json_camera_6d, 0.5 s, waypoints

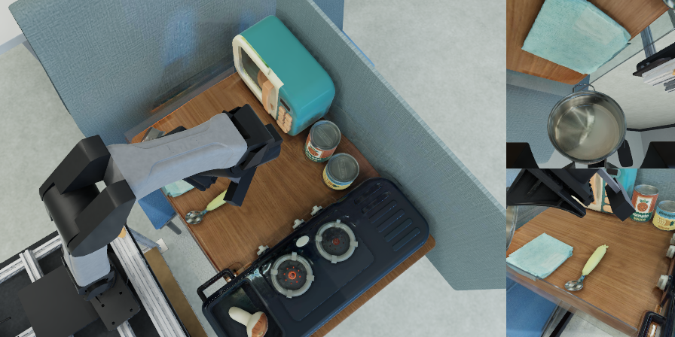R -179 -39 783, -64 -3 76, -37 89 -28, 30. Camera 889, 0 -30 -95
{"arm": {"position": [-0.179, -0.039, 0.783], "rotation": [0.671, 0.459, 0.582, -0.367, 0.888, -0.278], "gripper": 0.030}}

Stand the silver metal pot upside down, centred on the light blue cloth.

{"arm": {"position": [-0.173, -0.029, 0.809], "rotation": [0.674, 0.459, 0.578, -0.364, 0.888, -0.281], "gripper": 0.020}}
